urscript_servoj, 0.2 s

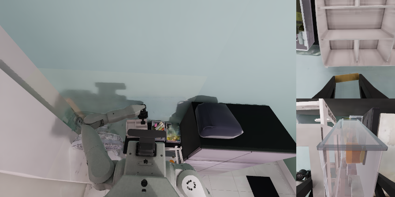R joints 59 -36 32 108 -135 43 72, 75 -234 71, 98 -21 2, 1 -5 -100, 71. L joints 71 37 -90 -99 -26 -20 79, 554 58 193, 8 1 -100, -11 99 1, 32. Camera -62 -3 1315, 62 1 -78, 5 -100 2
servoj([1.0348, -0.6244, 0.5538, 1.8845, -2.3523, 0.7476, 1.2511]) # right
rq_move(54) # right
servoj([1.2385, 0.6460, -1.5749, -1.7209, -0.4496, -0.3477, 1.3745]) # left
rq_move(165) # left

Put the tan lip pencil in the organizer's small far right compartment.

rq_move(170) # right
servoj([1.2270, 0.6374, -1.5794, -1.7069, -0.4631, -0.3462, 1.3608]) # left
rq_move(197) # left
